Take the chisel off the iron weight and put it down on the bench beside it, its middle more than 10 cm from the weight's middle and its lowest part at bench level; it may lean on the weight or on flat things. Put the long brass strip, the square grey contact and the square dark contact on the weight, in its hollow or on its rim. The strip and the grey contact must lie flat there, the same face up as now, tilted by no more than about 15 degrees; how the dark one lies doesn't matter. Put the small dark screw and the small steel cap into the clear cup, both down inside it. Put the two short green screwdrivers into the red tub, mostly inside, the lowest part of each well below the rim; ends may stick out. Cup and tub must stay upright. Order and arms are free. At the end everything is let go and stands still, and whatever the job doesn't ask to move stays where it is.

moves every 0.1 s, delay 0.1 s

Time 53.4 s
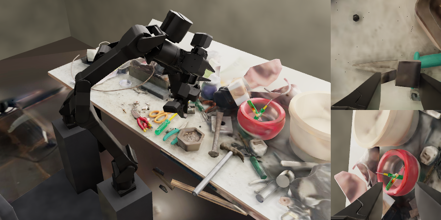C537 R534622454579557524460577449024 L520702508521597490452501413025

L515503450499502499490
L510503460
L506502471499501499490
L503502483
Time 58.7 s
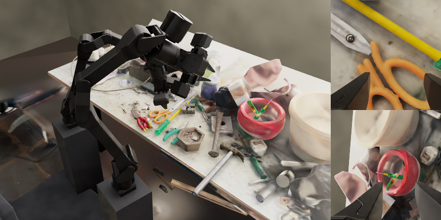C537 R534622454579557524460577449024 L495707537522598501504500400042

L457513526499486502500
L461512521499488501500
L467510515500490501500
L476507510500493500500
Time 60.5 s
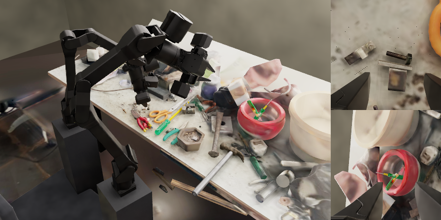C537 R534622454579557524460577449024 L476715547520598503514500401042

L502512499500506501500
L502511500
L501507500
L501505500
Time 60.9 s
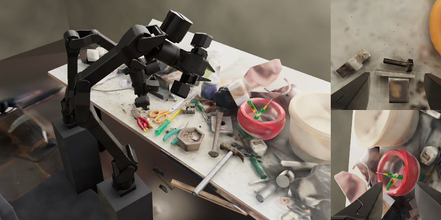C537 R534622454579557524460577449024 L477719546520598501509500400042

L501505500
L501503500500500500460
L500502500500500500460
L500501500500501500473
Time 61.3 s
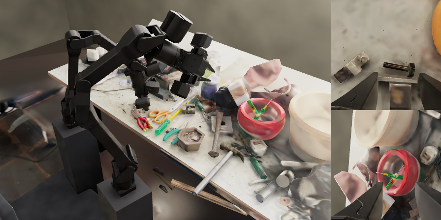C537 R534622454579557524460577449024 L477720546520598501509499400027

L499501500500500500474
L500501500500500500474
L499501499500500500474
L500495499
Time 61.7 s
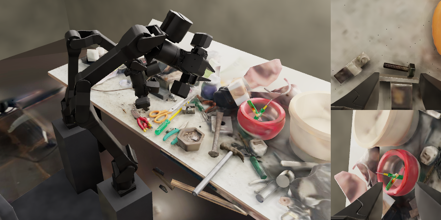C537 R534622454579557524460577449024 L477720546520598502509500400027

L500490500
L500487500
L500487500
L500487500
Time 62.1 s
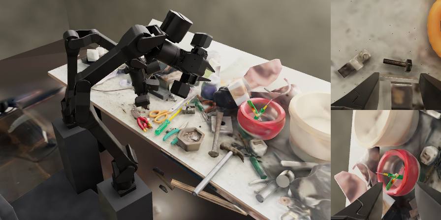C537 R534622454579557524460577449024 L477717546520598501509500400027

L500487500
L501491501
L501496500
hold
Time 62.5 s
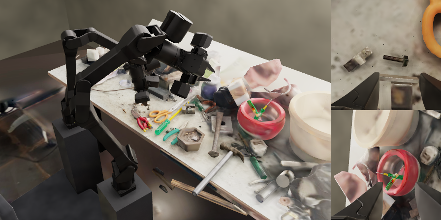C537 R534622454579557524460577449024 L477713546520598501509500400027

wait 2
L503498500
L509497496500503500490
L520493491500505500490
L529491485500507500490
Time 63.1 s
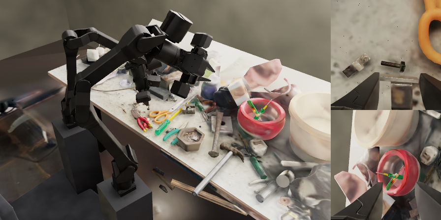C537 R534622454579557524460577449024 L481711545520598501506500400027

L536488479500508500490
L541487473500509500490
L544487466500510500490
L545488458500512499490
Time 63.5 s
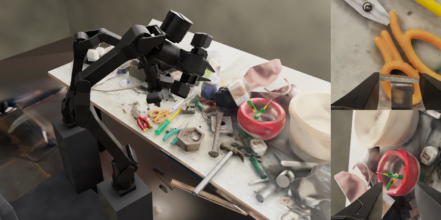C537 R534622454579557524460577449024 L494708536520598498495499400027

L543489452500512499490
L539490447500512500490
L535491444500512500490
L529494442500512500490
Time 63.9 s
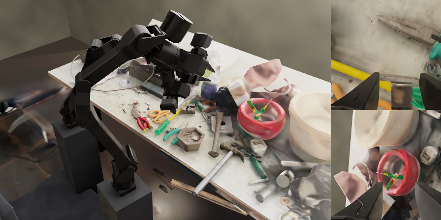C537 R534622454579557524460577449024 L511704517520598495478500402027

L523496443500511500490
L518497447500510499490
L512499452500509500490
L507500460500507500490
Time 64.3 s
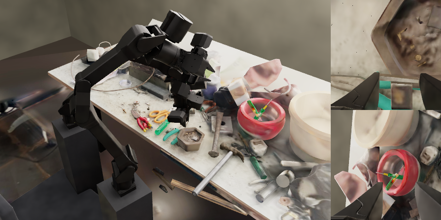C537 R534622454579557524460577449024 L521703493519598492462500408027

L504500470500505500490
L502500483500503500490
L501500494
hold
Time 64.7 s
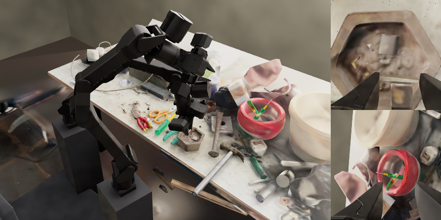C537 R534622454579557524460577449024 L522703484518598491457500410027

hold
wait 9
L500505499
L501509499
L501508499
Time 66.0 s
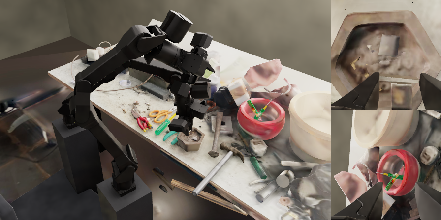C537 R534622454579557524460577449024 L522705484518598491457500410027

L502507499
L502508499
L501509499
L501508499
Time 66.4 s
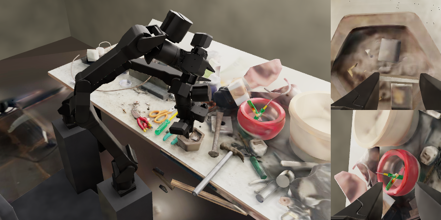C537 R534622454579557524460577449024 L523708484518598491457500410027

L502506499
L501504499500500500514
L501502500500500500513
L500500500500500500513
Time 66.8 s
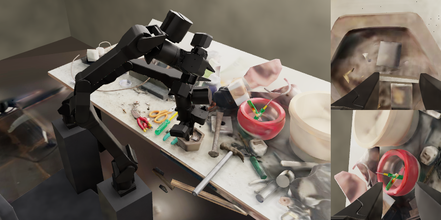C537 R534622454579557524460577449024 L523710484518598491457500410034

hold
hold
hold
hold
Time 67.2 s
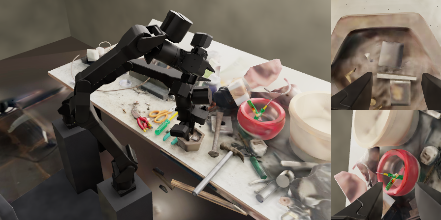C537 R534622454579557524460577449024 L523710484518598491458500409038

hold
L500494500
L499489500
L500484500500500500483
L500484500500500500483
L500491500500500500492
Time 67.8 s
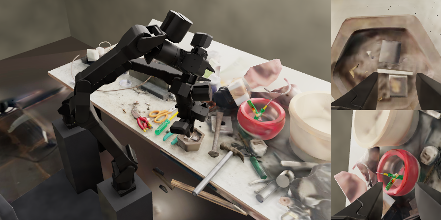C537 R534622454579557524460577449024 L523704484518598491458500409012

L500497500500500500509
hold
hold
hold
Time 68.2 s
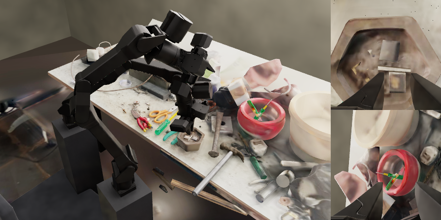C537 R534622454579557524460577449024 L523703484518598491458500409020

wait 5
L499501502500499500500
L499500507500495500500
L497501515500489501500
L496501522499484501500
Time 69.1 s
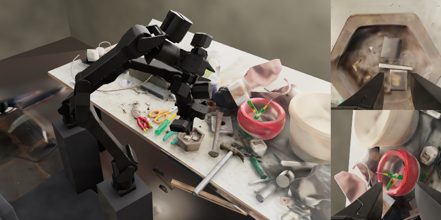C537 R534622454579557524460577449024 L523704486518598492461499408020

L494502529499479502500
L491503534499474503500
L488503539500470503500
L485504542500468502500
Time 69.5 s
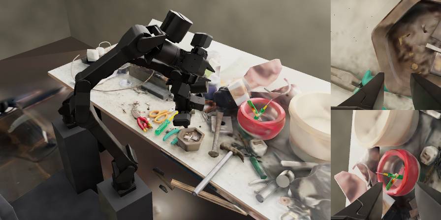C537 R534622454579557524460577449024 L519705500516599498497498400020

L481505544500466502500
L478506546499464502500
L474507545500462501500
L470507544500462501500
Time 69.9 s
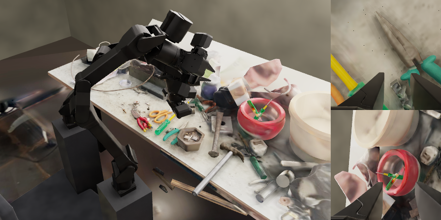C537 R534622454579557524460577449024 L512706515514599505539499408020

L468507542501462500500
L467507539501463500500
L466509536501465500500
L465509532501467499500
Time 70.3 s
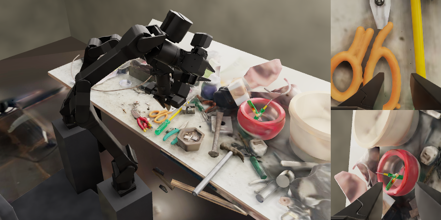C537 R534622454579557524460577449024 L499709532509599513580501440020

L466508528501469499500
L469507523502473499500
L473506519502477499500
L477505514502481499500
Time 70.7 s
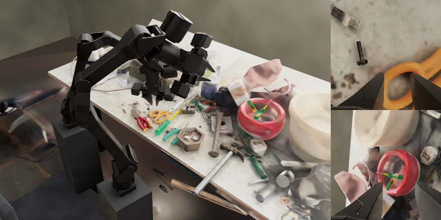C537 R534622454579557524460577449024 L484712543503598519598501480020

L483504510501486499500
L490502506500492499500
L496501502500497499500
hold
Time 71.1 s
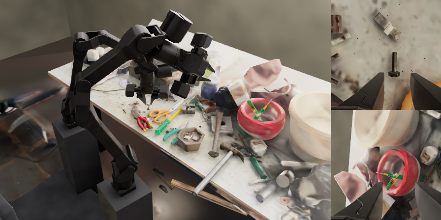C537 R534622454579557524460577449024 L479713546501598520600500493020

hold
hold
hold
L500505502
L500509502
